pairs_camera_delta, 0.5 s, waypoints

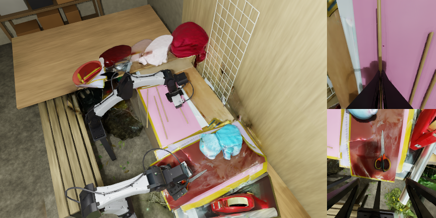R 59 339 984, 35 32 88, 53 71 -46, 98. L 91 -41 1375, 28 62 74, -91 42 -1, 5. Camera 1195, 0 -55 -83

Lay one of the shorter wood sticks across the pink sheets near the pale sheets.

R: position x=+0 y=+0 z=+0 grip=+1 | L: position x=+45 y=+65 z=-5 rotation rx=+0.9 ry=+2.1 rz=-1.2 grip=-5
